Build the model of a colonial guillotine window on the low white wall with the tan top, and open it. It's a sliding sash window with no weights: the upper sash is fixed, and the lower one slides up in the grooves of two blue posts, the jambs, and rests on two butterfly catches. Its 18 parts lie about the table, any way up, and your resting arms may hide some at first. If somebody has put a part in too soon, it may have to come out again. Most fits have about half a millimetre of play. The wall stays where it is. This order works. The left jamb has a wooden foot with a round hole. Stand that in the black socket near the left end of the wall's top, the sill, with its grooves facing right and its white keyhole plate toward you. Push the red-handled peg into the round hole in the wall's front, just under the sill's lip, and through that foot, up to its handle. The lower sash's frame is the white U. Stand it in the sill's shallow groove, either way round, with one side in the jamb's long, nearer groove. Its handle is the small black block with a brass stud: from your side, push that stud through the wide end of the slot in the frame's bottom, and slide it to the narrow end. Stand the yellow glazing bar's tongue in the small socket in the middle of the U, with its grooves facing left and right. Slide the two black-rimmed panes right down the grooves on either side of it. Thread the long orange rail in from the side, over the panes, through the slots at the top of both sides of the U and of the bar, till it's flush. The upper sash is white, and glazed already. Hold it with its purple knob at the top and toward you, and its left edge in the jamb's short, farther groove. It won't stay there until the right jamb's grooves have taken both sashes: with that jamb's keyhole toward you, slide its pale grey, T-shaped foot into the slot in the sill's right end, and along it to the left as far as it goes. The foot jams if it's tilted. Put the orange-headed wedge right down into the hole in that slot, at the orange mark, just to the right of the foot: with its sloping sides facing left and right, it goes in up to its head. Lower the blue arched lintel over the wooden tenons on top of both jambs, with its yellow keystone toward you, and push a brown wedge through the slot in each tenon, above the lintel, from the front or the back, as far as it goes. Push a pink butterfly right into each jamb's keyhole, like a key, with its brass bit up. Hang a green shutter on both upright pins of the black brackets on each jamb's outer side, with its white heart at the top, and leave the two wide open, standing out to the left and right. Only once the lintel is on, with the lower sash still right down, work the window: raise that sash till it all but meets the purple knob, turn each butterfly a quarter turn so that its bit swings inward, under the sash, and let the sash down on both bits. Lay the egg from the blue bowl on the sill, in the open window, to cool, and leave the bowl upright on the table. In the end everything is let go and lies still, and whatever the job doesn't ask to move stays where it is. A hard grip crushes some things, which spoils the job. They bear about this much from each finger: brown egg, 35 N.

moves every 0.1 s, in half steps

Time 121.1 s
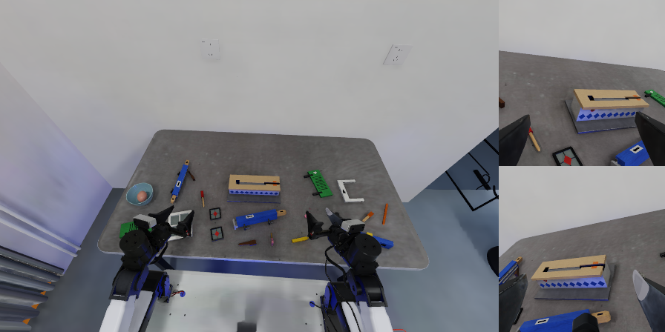C550 R558658332464517592588539528090 L444663335541518590589473465089

L491514524486496509460
L483528551475494517460
L477536563469494524469
L475532563471494524489
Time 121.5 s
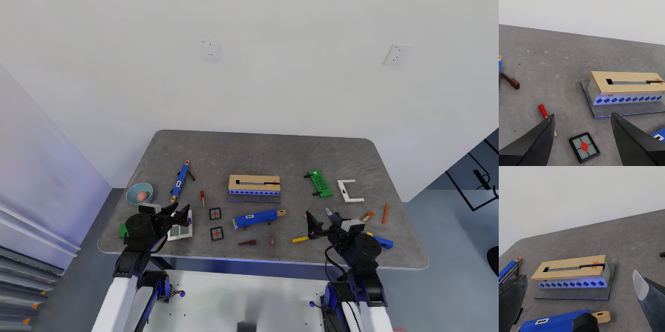C550 R558658332464517592588539528090 L441669344535538586593476473046

L484518541485496517500
L482520543483496517500
L479526555477494519500
L482522541481496515500
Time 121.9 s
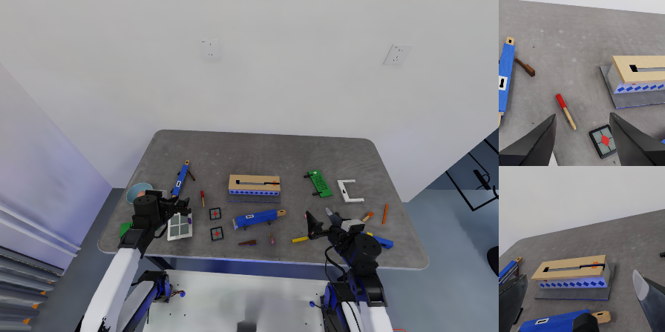C550 R558658332464517592588539528090 L438674353528553580596482479045

L480524539481496517500
L481528551475496519500
L482524539481496517500
L482526539479496517500
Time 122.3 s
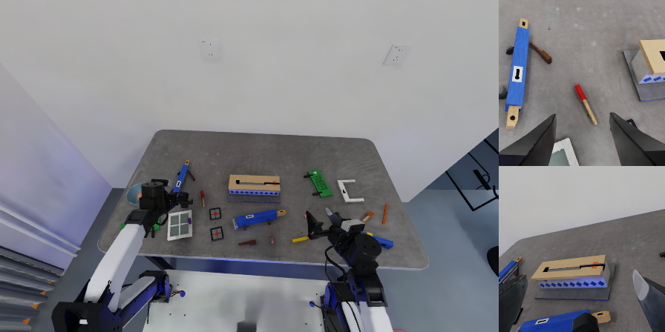C550 R558658332464517592588539528090 L435679360520565573598488483045

L481530551473494519500
L484526539481496515500
L482528537479496517500
L479530551473494519500
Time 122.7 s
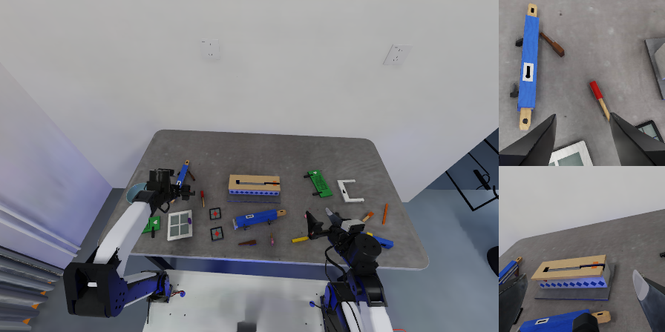C550 R558658332464517592588539528090 L432684370510578562599497488045

L482526539479496515500
L482532533477496517500
L479530549473496519500
L482528537479496515500
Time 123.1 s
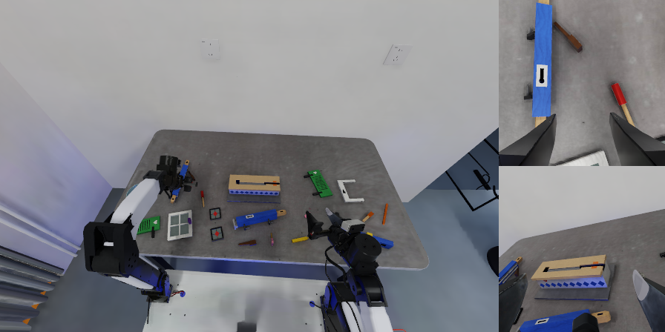C550 R558658332464517592588539528090 L428689378500587549599505491045

L482530533477496515500
L478532547471494520500
L484530533477496515500
L482532529475496517500
